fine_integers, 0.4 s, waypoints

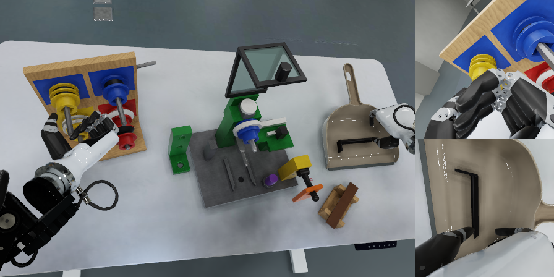R 475 -429 67, 25 6 -97, 96 10 25, 30, tips -33 98 197, -38 153 215, -44 110 161, -64 116 153, -85 122 146. L 419 336 212, 78 50 -39, 16 -75 -64, 52, tips 39 99 193, 42 182 205, 46 120 151, 68 124 144, 89 128 137. Camera 146 195 762, 39 -19 -90, -7 -98 18
47478,-42887,6744,19944,22131,3155,3013,-3349,9793,19669,-3770,15284,21531,-4362,11016,16072,-6435,11571,15280,-8507,12152,14577,41903,33631,21219,-21503,2177,-11284,5181,3923,9910,19319,4189,18210,20490,4621,11961,15143,6756,12422,14410,8857,12785,13674

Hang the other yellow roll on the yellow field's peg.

47478,-42889,6739,19931,22146,3148,3231,-3343,9845,19640,-3776,15218,21520,-4361,11016,16071,-6435,11571,15280,-8507,12152,14577,44483,34460,21439,-21411,2150,-11342,5700,3932,9988,19326,4189,18205,20491,4621,11961,15142,6756,12422,14410,8854,12784,13667
